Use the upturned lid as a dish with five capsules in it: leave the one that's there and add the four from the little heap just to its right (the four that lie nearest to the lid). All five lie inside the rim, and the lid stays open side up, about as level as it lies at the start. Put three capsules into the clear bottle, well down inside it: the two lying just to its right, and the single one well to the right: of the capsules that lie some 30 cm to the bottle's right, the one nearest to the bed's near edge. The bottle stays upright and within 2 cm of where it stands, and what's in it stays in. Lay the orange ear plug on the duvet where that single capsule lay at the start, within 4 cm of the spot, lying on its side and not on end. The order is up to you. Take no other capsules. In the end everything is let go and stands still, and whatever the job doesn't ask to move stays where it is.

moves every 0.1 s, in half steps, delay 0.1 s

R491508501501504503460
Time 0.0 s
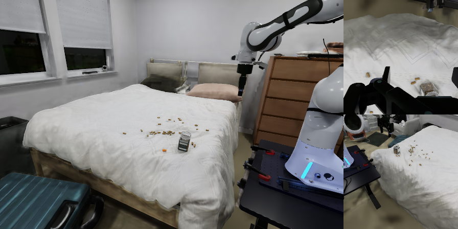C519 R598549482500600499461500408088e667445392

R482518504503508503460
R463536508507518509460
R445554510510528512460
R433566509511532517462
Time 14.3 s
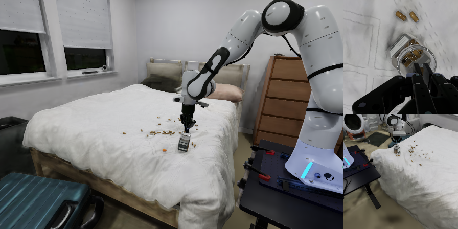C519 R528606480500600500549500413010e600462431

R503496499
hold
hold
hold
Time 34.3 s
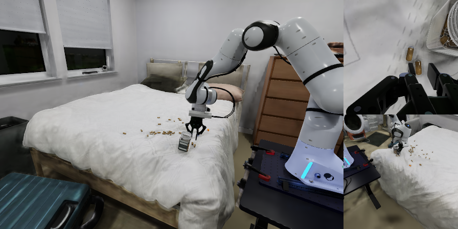C519 R541625494492597477401494512026e592476440

R498520512503506497500
R498520512503506497500
R498520512503506497500
R498520512503504497500
R500520513503504497500
R498518510503504497500
R498514510501504496500
R498512510501504496500
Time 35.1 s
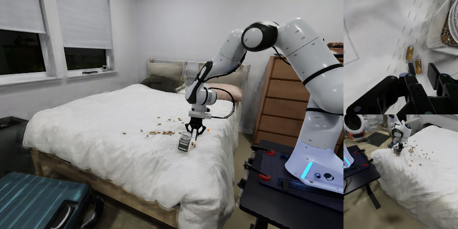C519 R541626494492597477401494513026e592476440

R499512508501504496500
R499512508501504496500
R502512507501504496500
R502512507501504496500
R502510507501504496500
R502510507501504496500
R502510507501504496500
R502510507501504496500
R502510507501504496500
R502510507
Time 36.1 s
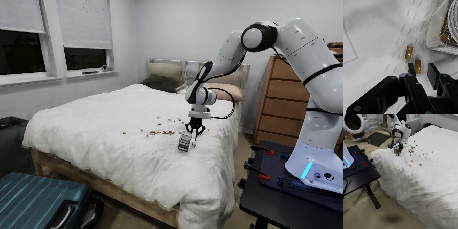C519 R541626494492597478401494513026e592477440

R502508507
R502506505
R502502505
R503500503
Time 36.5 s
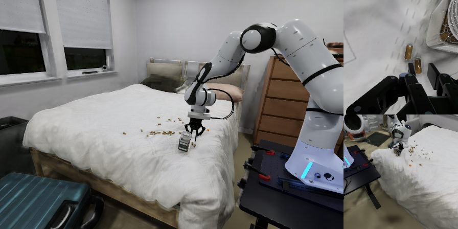C519 R541627495492597478401495515025e591478441

R503498503
R504498501
R504498501
R503508503
R505516504
R502516505
R502518505
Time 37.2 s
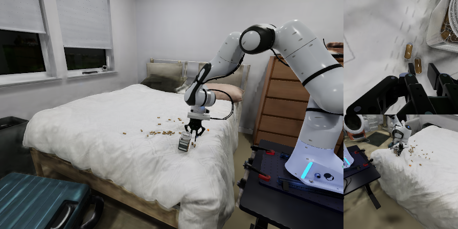C519 R541629495492597478401496515025e590479441

R500518504
R500518504
R499516504
R499516502
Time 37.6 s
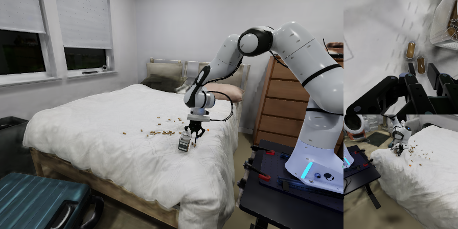C519 R541632496493597478401496515025e589481442

R497516501
R496512499
R496512499
R496512499
R496512499
R496512499
R496512499
R496512499
R496512499
R492506499501500503492
R489500500501500503492
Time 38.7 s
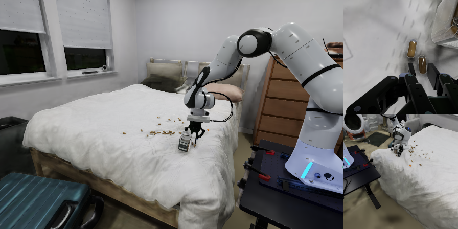C519 R541632496493597478401497515025e589482442

R489510500501500503494
R491520497
R492520497
R492520497
R492520497499500502483
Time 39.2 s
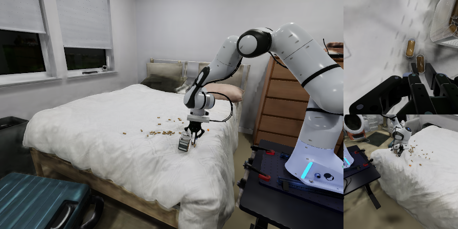C519 R541633496493597479401496515018e589482442

R492518497499500502483
R491520497501500503485
R491518495502498501491
R491518495502498501491
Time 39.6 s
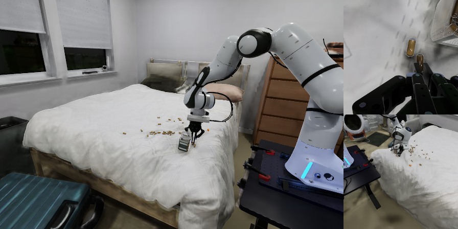C519 R541633497493597478401496515009e589482442

R491518495502498501491
R491518495
R491518495
R491518495
R491518495
R491506495
R493494495
R495460496504502500491
R497426497504504500491
R503386497505506498491
R512356492505506498491
R516346474504508495491
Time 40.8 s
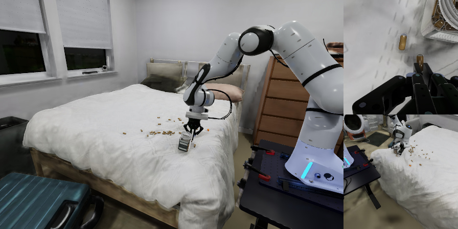C519 R538626499492598482402495518009e590478440

R516346457505512493491
R505374434508516490491
R494400419510520489491
R482436404510522489491
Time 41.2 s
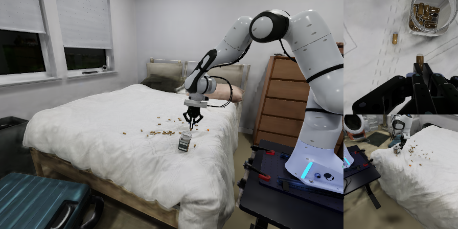C519 R536607499493599488403496525009e595467432

R479460407512522490491
R490478430512516492491
R495488445511514493491
R499490457508512495491
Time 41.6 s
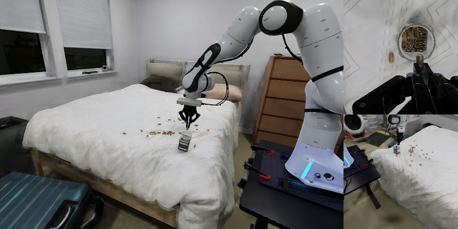C519 R529601487497600494406499534009e595463422

R501490464508512495491
R502488471506508496491
R505496476505506498491
R508502484
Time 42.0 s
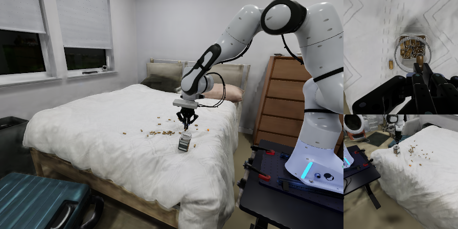C519 R527601483499600498408500540009e594462419

R511508487503502497491
R512512490
R509514493
R508518495
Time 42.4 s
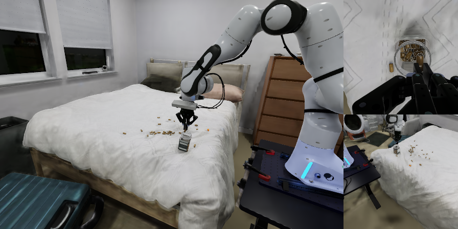C519 R526602482500600498409500542009e593463418

R508514496
R506510496
R504504495
R503500492
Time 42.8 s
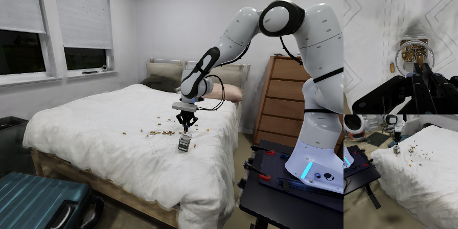C519 R527605482501600499409501542009e592464418

R501498492
R501498492
R501498492
R503498492
R503498492
R503498492
R502498494
R504498495
R504498495
R504498495
R504498495
R504498495
R506498496
R505498498
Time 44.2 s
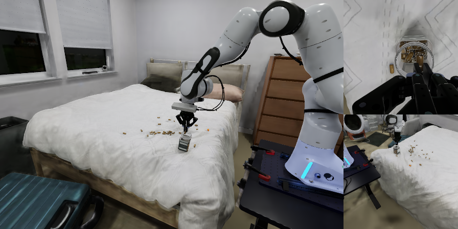C519 R526605481501600499409501541009e592464418

R505498498
R505496498
R505496498
R505496498
R505496498
R505496498
R505496498
R504496500
R504496500
R503494499
R503494499
R503494499
R503506497
R503516497
R504532495
R502544494
